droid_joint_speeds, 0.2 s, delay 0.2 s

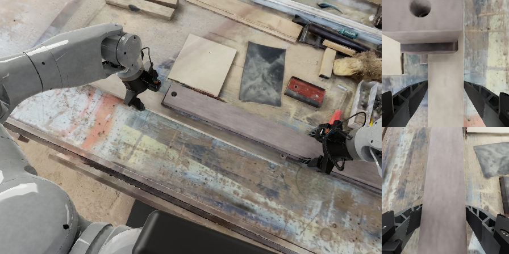R joints -59 -29 44 -96 7 21 67, 381 -221 63, 3 43 -90, 100 -6 0, 70. L joints 19 -27 7 -89 -10 17 -60, 389 281 32, -2 -17 -98, -100 9 0, 66. Camera 86 27 835, 30 11 -95, 34 -94 0

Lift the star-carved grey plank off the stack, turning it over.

[0.00, 0.00, 0.00, 0.00, 0.00, 0.00, 0.00, 0.40, 0.04, 0.18, 0.02, -0.27, 0.01, 0.14, 0.09, 0.40]
